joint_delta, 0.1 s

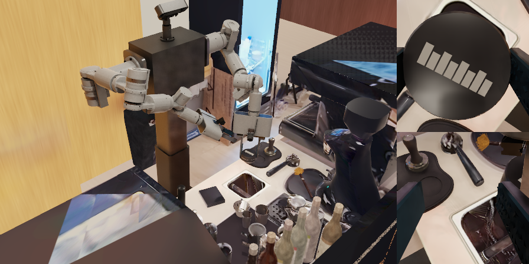R joints 8 89 -20 -103 34 38 80, 394 37 232, 41 71 -57, 87 -50 0, 48. L joints 17 112 -42 -55 -44 101 -5, 493 46 188, 14 -20 -97, -82 -58 1, 62. Torso joints 340. Base. Camera 1411 -1077 1282, -61 55 -56, 67 74 0

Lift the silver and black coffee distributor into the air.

R500500500500500500500499 L497501504505499500496459
